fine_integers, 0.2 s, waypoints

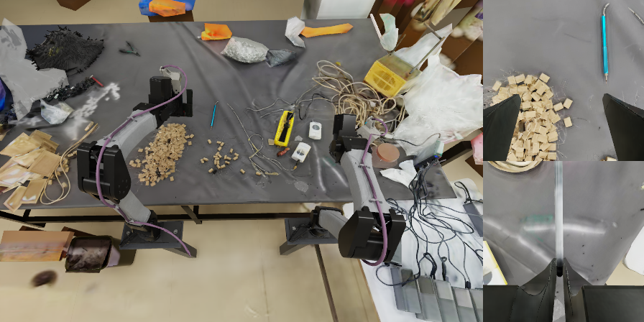R 231 -411 152, 34 -58 -74, -86 -52 1, 6. L 465 212 179, 79 -11 -60, -13 -99 0, 86. Camera -157 -26 897, 46 -1 -89, -3 -100 -1
23095,-41054,15178,22949,-12938,8850,620,46527,21169,17858,27490,-1795,13749,8645

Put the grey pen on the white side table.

19444,-46715,14526,21832,-14646,7960,0,46528,21068,17858,27486,-1891,13769,8675
